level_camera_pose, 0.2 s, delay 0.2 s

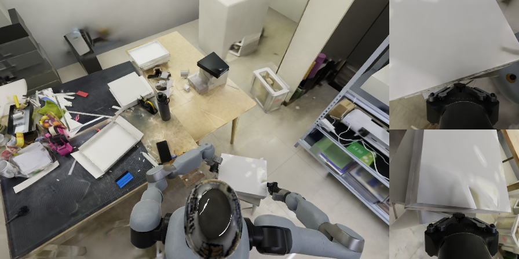R 490 1395 463, -24 73 64, 16 -62 77, 0. L 163 1392 536, 32 94 -10, -47 6 -88, 0. Camera 1283, 0 84 55, 100 0 0
R623849366476573564516438577000 L541848384532594490453506412000

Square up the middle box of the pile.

R617847367471571564517438577000 L547845382535593488451508413000
